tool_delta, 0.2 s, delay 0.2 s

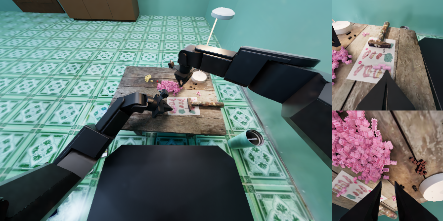R 104 403 423, 4 100 -4, 65 0 76, 30. L 27 409 246, 86 51 10, 13 -3 -99, 0. Base. Camera 439, 1 86 50, 100 -1 0

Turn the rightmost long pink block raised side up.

R497497514501499500501 L500502499501500499500 B500500500
